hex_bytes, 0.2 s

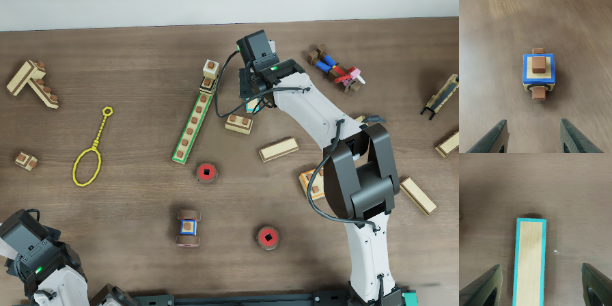R 72 821 489, -3 87 50, 100 1 4, 54. L -439 832 98, -70 69 17, 25 1 97, 35. Camera 896, 0 94 35, 100 0 0

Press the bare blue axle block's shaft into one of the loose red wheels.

7F07C38268017FF80E6D77FD801805800800800A18
